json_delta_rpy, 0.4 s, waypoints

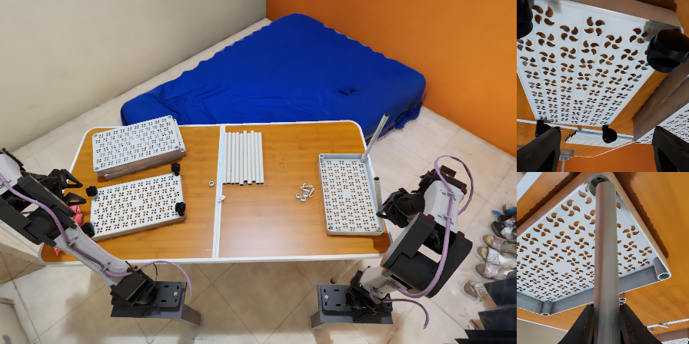R 235 -399 136, 23 34 -91, -82 58 1, 15. L 277 555 150, 25 -43 -87, 87 49 1, 61. Camera -137 -37 947, 53 2 -85, 2 -100 -1

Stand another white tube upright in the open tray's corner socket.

{"right": {"position": {"x": 4.1, "y": -2.0, "z": -2.8}, "rotation": {"roll": -0.5, "pitch": -0.4, "yaw": 0.4}, "grip": 0.00}, "left": {"position": {"x": 0.2, "y": -0.2, "z": 0.2}, "rotation": {"roll": -0.3, "pitch": -0.4, "yaw": -0.3}, "grip": 0.69}}
